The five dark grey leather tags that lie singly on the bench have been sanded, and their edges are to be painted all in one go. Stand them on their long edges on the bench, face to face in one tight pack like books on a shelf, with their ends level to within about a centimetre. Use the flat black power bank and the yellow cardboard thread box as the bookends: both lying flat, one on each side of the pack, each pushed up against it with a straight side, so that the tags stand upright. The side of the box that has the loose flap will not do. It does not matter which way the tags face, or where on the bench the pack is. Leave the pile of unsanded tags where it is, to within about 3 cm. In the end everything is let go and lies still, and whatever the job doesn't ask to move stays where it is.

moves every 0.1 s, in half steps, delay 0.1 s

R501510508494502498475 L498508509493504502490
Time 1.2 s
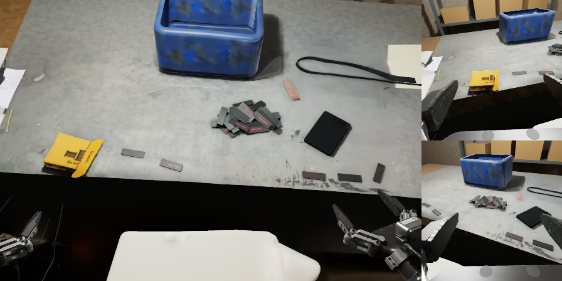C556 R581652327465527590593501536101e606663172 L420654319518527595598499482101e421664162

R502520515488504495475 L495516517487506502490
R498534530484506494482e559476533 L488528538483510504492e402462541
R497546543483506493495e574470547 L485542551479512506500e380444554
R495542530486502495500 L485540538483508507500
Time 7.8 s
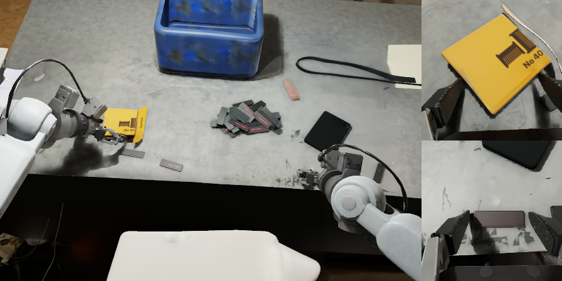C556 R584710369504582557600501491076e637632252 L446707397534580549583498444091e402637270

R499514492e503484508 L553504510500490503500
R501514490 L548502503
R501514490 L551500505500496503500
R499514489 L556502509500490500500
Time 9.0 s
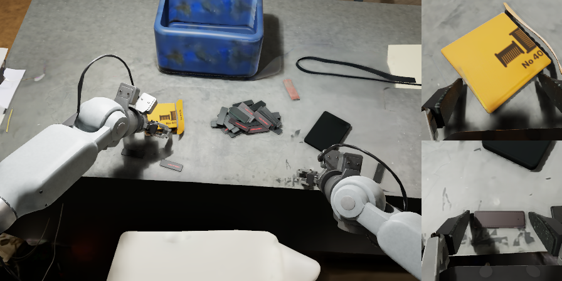C556 R584710369504582557600501491077e638628253 L476707403524581554591499460091e413628283

R499514489 L539500510500494503500
R499514489 L549498511500494500500
R501514490 L543500506
R501514490 L515492498e506474511
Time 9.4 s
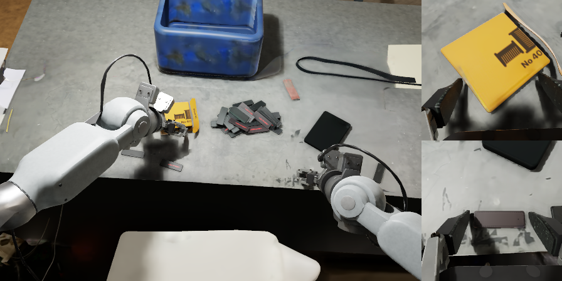C556 R584710369504582557600501491077e638628253 L485707404522581555593500463091e419626287

R499514489 L499486489e488460505
R499514489e500488506 L485476487
R501514490e502488507 L486476485
R499514489 L493478483
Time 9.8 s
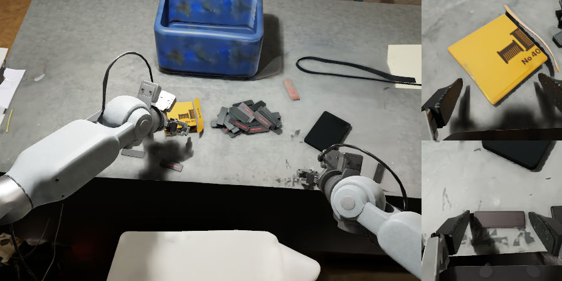C556 R584710369504582557600501491077e638627254 L486704403522581555593499464091e418621287

R499514489 L496480489e487460502
R501514490 L497482492e492452506
R501514490 L490484494
R499514489 L490490491
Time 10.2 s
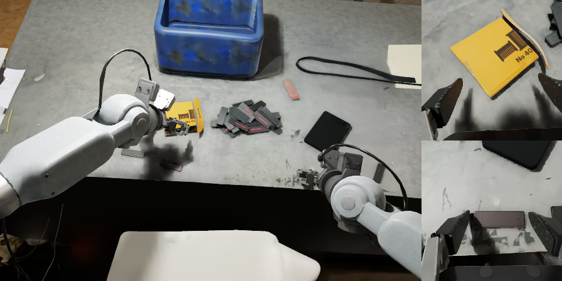C556 R584710369504582557600501491077e638627254 L486700401523581555593499463091e415616287

R499514489 L492490491
R501514490 L494490492e499460504
R501514490 L496494496e502462507
R499514489 L493496502
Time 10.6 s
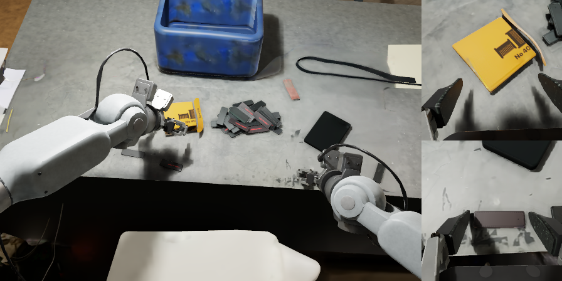C556 R584710369504582557600501491077e638627254 L485698399523581555593498464091e414612287

R499514489
R501514490 L503502497
R501514490
R499514489
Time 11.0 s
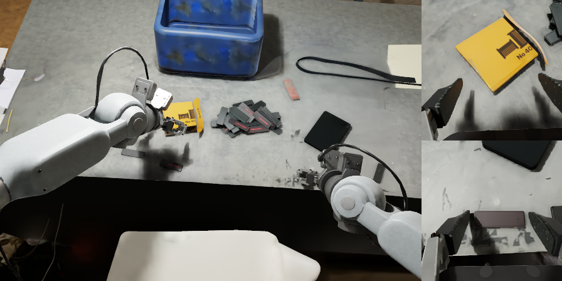C556 R584710369504582557600501491077e638627254 L485698399522581555593499463091e414610287

R499514489
R501514490
R501514490
R499514489
R499514489
R501514490
R501514490
R499508489 L479496484500494500486
R501504490 L460492470500490500486
R501504490496500499477 L448492459500492500489
R499504492497500500477 L451494456501492499500e451474468
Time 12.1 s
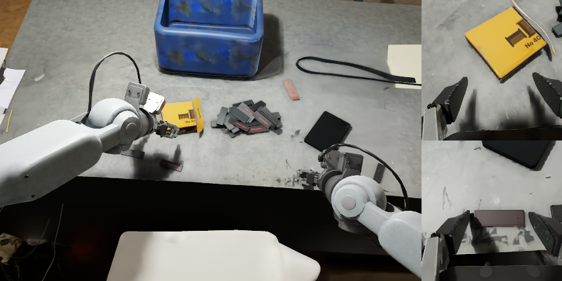C556 R584710369504582557600501491074e638627254 L478698395519581555595500468079e409609284

R500506494497500500483 L449496455501492499500e453470466
R501508493497502500493 L464498468
R502508494497502500493 L464504468500494500500
R501508493499500499493 L463504467500492500500
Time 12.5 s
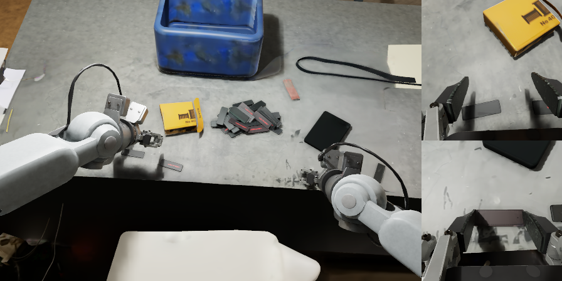C556 R584710369504583556600501491062e638626254 L469698388516581557596500473077e400605278

R501508493 L457510464500492500500
R501508493 L474506475500494500500
R500500494e503486503 L482510478500492500500e491486492
R500494494e503484503 L483508483500492500500e494486495
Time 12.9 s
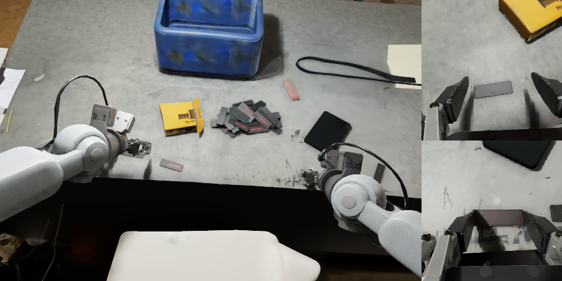C556 R584710369504583556600501491062e638626254 L462699382513581558598499479077e395605273

R501490496 L479508484499492501500
R501482499 L488504492500494500500
R501478501
R500474506 L501504499500496500500
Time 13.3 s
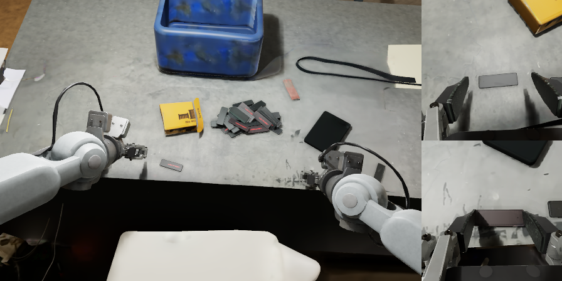C556 R584709367505584555600500491062e639624254 L459701380510581558599500483077e394604272

R499472507
R499472507 L503502500
R499474507 L504500501501498499500
R499480507 L504500501e506492505
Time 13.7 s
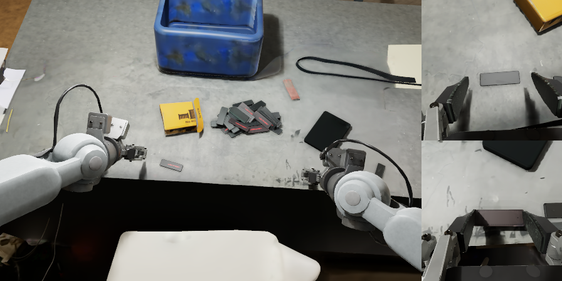C556 R584707367505584554600500492062e639623254 L458701379508581558599500486077e394604272

R499484507 L506500500e506490505
R499488504 L506498502
R499488504 L506498502
R500490506 L506498502
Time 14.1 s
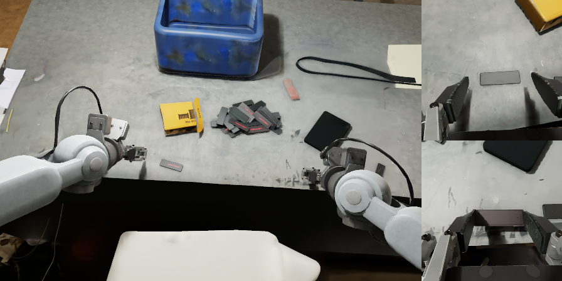C556 R584706367505584555600500492062e639623254 L458702379508581558599500487077e395603273

R500492506 L503498503
R500496503 L503498503
hold
hold
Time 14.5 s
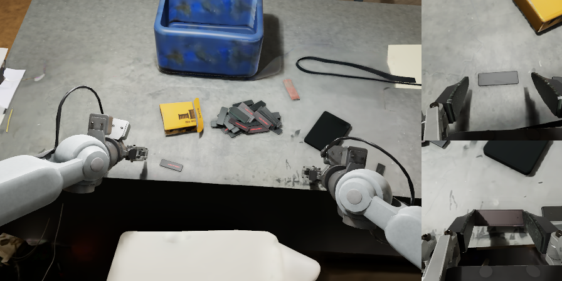C556 R584705368505583555600500491062e639623254 L459702379508581558599500486077e395603273

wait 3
R493496502498492496490 L499512504
R486494504495484490490 L499524507
R466494508493474486490 L497534503
R454496510492466482490 L497536500
R438492512493464481490 L496530499
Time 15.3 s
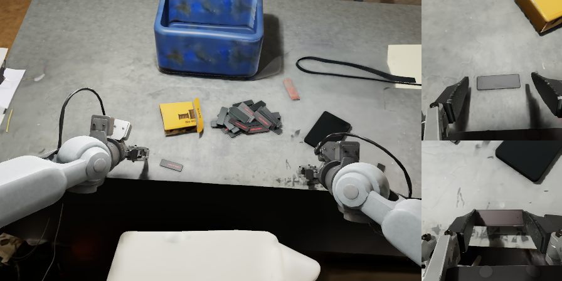C556 R580703368504585553600492505062e638622257 L459705381509581559599499486077e396605274

R430490516495466482490e471474560 L497524497
R448496510495480490490e480466547 L497516497
R458494511495478488490 L500514497
R446496513493470483490 L499514499
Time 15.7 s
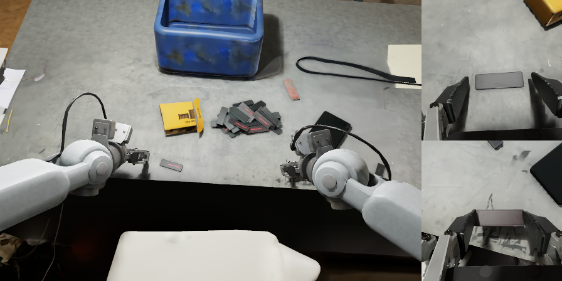C556 R569701371502586551595482526062e633618267 L459708381509581559599499486077e397606275

R455492511496478486490 L498512496
R462492512498478485490 L498510496
R450498512495470482490e444410560 L498510496
R432490517493462481490e425396570 L498510496
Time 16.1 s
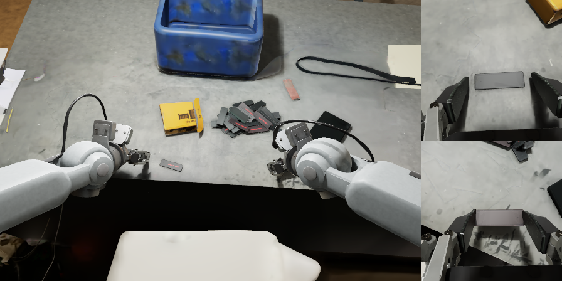C556 R558701372501588548587475543062e626605277 L459710381509581559599499486077e397607275

R443486522496464478490 L498508496
R452490521497466479490 L498508496
R446494516496464480490 L498508496
R450494517496464480490e417434536 L498508496
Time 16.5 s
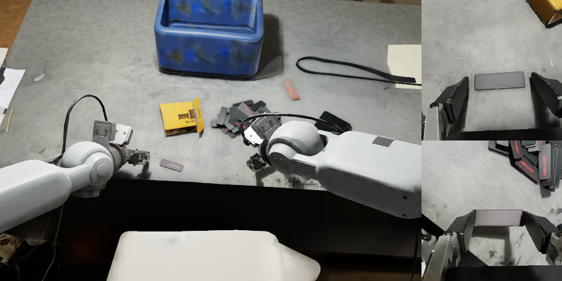C556 R544699375500589545568467565062e611588289 L459710381509580559599499486077e398607275

R450492517497464479490e416442532 L498506496
R453492520499464480490 L498506496
R451494516497464482490 L498506496
R453496517499464483490e415458518 L498506496
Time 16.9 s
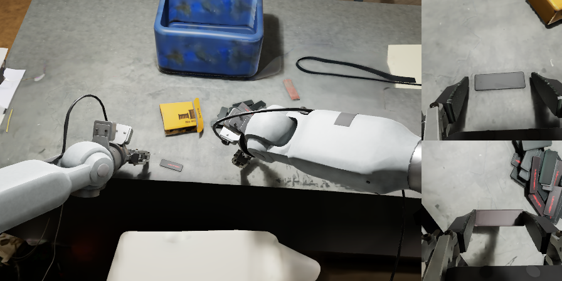C556 R533697377500590543543461581062e595578295 L459710382509580559599500486077e398607275

R453494517500464482490e407454514 L498506496
R461492517502464480490 L498506496
R459494517500464482490 L498506496
R460498515500464482490 L498506496
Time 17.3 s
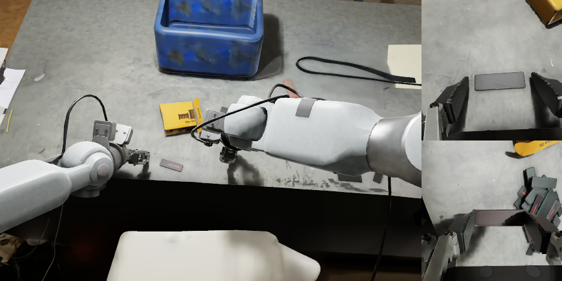C556 R522696380499590543515458589062e580571297 L459710382509580559599499486077e398607275

R460496515502464483490 L498506496
R463496515502464483490 L498506496
R464496514503464481490 L498506496
R464496514505464483490 L498506496
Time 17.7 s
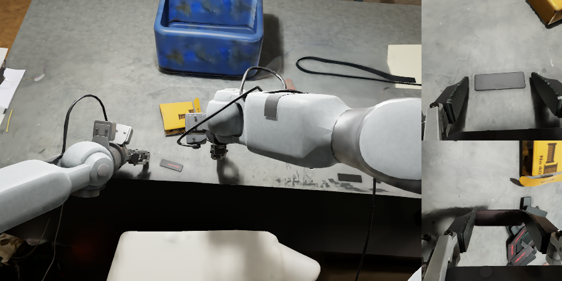C556 R514696382498590543485457589062e569570298 L459710382509580559599499486077e398607275

R465498512505464483490e479514506 L498506496
R470498513505464483490e492522509 L498506496
R462502507502466486490 L498506496
R465502506503466484490 L498506496
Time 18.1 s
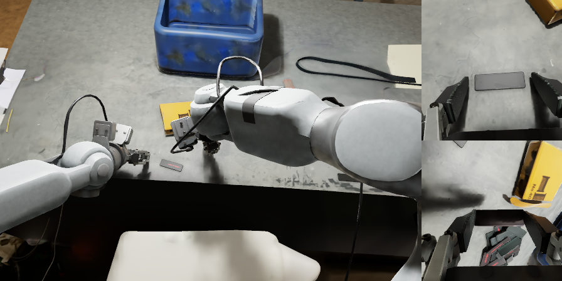C556 R507695384497589545457458580062e563571299 L459710382509580559599499486077e398607275

R468502506505464483490e488518508 L498506496
R476502509506464481490e502524510 L498506496
R469504505505466486490 L498506496
R470504503506466484490 L498506496
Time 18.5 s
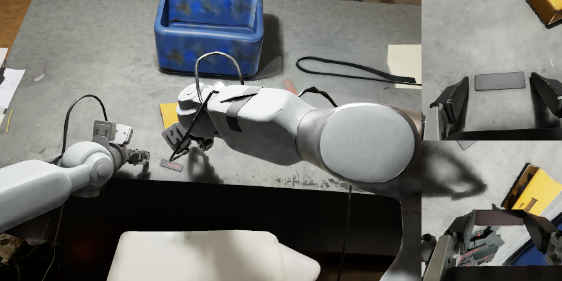C556 R501695386496588548433462564062e560574300 L459710382509580559599499486077e398607275

R475502504507464483490e495516506 L498506496
R482500508507464483490e507522507 L498506496
R479504503506466484490 L498506496
R480504501507466483490 L498506496
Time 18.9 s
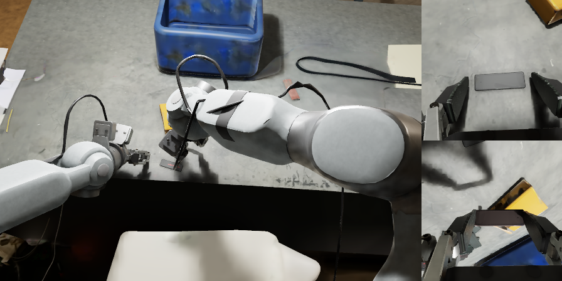C556 R497695387494586551414469541062e559576301 L459710382509580559599499486077e398607275

R480504501509466481490e502516504 L498506496
R493502502506480490490e522526509 L498506496
R488508495504482493490 L498506496
R489506498506472484490 L498506496
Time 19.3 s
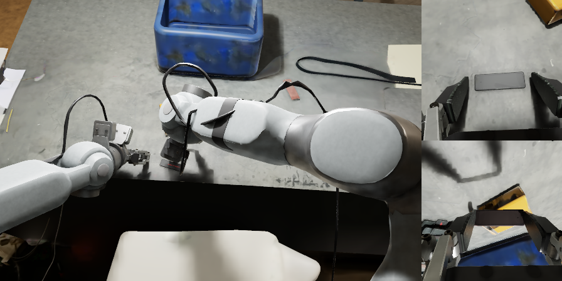C556 R494695388492583555405476522062e559579302 L459710382509580559599499486077e398607275

R486506498509466481490e506516505 L498506496
R490504502510466480490e519522506 L498506496
R493510496507468483490 L498506496
R490508494509466481490 L498506496
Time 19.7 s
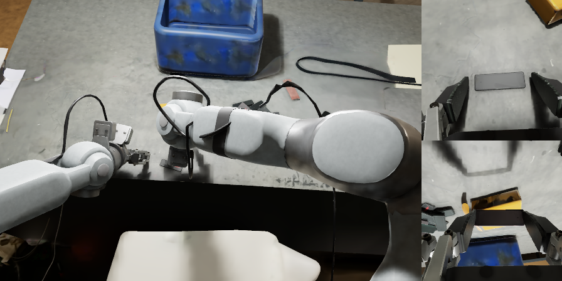C556 R492695389489581558401489497062e560581302 L459710382509580559599499486077e398607275

R496506496509472484490e514514505 L498506496
R499506499508478485490e524524506 L498506496
R500510494501490496490 L498506496
R495508493 L498506496
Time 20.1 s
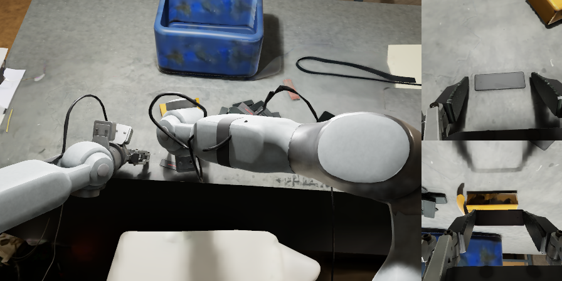C556 R491695390487578561402500479062e562583303 L459710382509580559599499486077e398607275

L498506496
L498506496
L498506496
L498506496
L498506496
L498506496
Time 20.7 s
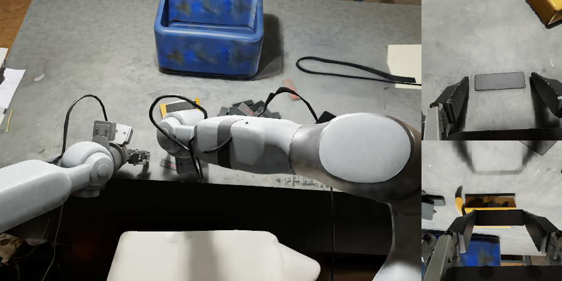C556 R491696389486579560402500478062e562584303 L459710382509580559599499486077e398607275

L498506496
L498506496
L498506496
L498506496
L498506496
R499512504 L498504496
R499526510 L498504496
R501540514e506554511 L498502496499502501477
R503544518500498497490e509566511 L498502496499502501477
R500544516 L497504495497500500482
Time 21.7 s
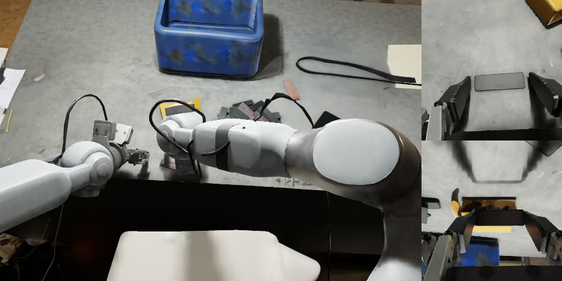C556 R490701391486578561403501476062e562589304 L459709382509580559599500486068e398607275

R500536518 L495506493497500500493
R497526519 L495498493497500500493
R501522517e506546502 L495488493499500501493
R502512513e514544502 L497480495
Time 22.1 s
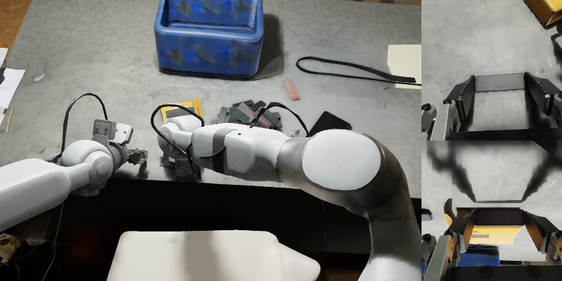C556 R489707395486578560403501476062e561597305 L459709381509581558599500485062e397607275

R500510506 L499474501
R500502506 L499470507
R503502505 L499470507
R499502504e510524501 L502470507
